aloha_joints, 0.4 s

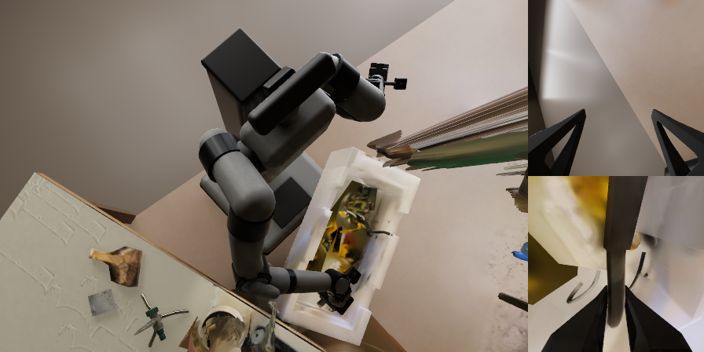R joints -27 25 -60 -74 -41 37 -62, 468 -164 -196, -3 -15 -99, 100 8 -4, 22. L joints 33 11 52 -73 -4 27 2, 34 585 -291, -8 63 -77, 61 -58 -54, 89. Torso joints 575. Base. Camera 197 -209 1134, -13 12 -98, 68 73 0
[0.568, 0.200, 0.916, -1.273, -0.073, 0.467, 0.032, 0.99, -0.474, 0.432, -1.046, -1.289, -0.711, 0.652, -1.082, 0.24, 0.575, 0.000, 0.000, 0.000]

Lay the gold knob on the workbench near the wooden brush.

[0.568, 0.200, 0.916, -1.273, -0.073, 0.467, 0.032, 0.99, -0.465, 0.448, -1.071, -1.342, -0.683, 0.749, -1.109, 0.17, 0.575, 0.000, 0.000, 0.000]
